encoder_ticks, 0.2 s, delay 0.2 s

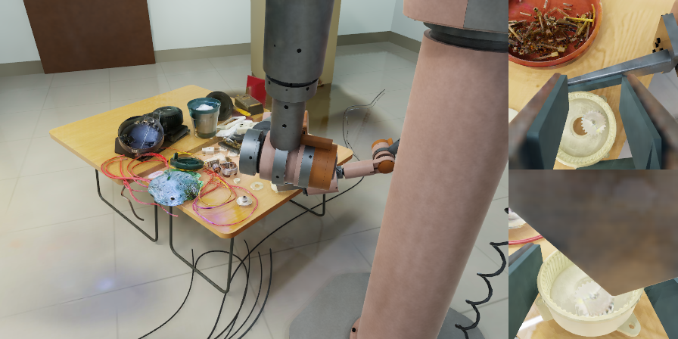R joints 109 -94 -134 -20 7 -37 7, 419 -46 29, 78 56 -27, 58 -81 0, 52. L joints -100 -98 150 -61 -11 33 9, 420 -57 66, 27 -57 -77, -90 -43 1, 28. Camera -161 687 653, 58 -62 -53, -73 -69 0
3293,984,525,1817,2128,1631,2125,52,914,936,3760,1358,1920,2425,2153,28

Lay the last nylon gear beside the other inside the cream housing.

3291,984,524,1819,2128,1632,2124,47,915,906,3647,1373,2052,2443,2018,31
